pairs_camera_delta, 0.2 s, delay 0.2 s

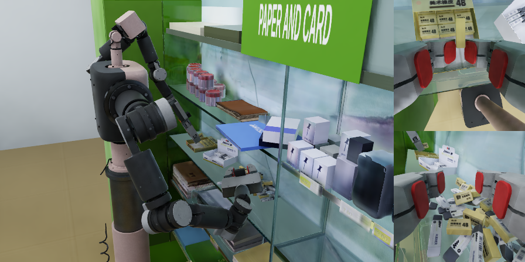R 188 165 1511, 11 -17 98, 98 -15 -14, 61. L 3 54 1892, 51 80 32, 21 24 -95, 16. Camera 744, 0 -94 -34

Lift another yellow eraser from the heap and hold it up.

R: position x=+9 y=+18 z=+14 rotation rx=+2.6 ry=+0.5 rz=-0.5 grip=-1 | L: position x=-1 y=+9 z=+3 rotation rx=-1.5 ry=-2.3 rz=+0.5 grip=-1
